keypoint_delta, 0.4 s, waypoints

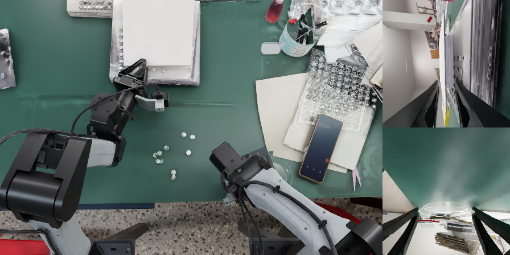R 208 781 50, 51 84 16, -32 2 95, 98. L -125 722 327, 36 16 92, 0 99 -17, 31. Camera 797, 0 97 23, 100 0 0

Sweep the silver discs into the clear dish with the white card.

R512500503495504504494498504 L502501517494495503493495501
